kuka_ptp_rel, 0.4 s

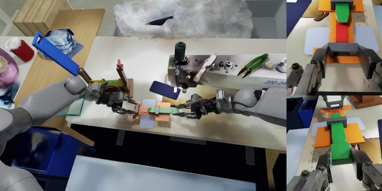R joints -144 -55 67 84 82 27 -32, 478 12 50, 4 88 -47, 100 -4 0, 30. L joints 140 43 -67 -72 -72 -28 56, 489 191 48, -4 -78 -63, -100 6 -1, 42. Camera 154 -2 870, 44 18 -88, 8 -98 -16

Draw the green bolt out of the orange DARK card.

R: PTP_REL {A1 -0.67, A2 2.89, A3 1.52, A4 -0.09, A5 -1.97, A6 -0.61, A7 -1.69}
R: GRIP(0.0)
L: PTP_REL {A1 -0.06, A2 -0.06, A3 0.03, A4 -0.03, A5 0.04, A6 0.09, A7 -0.07}
L: GRIP(0.0)
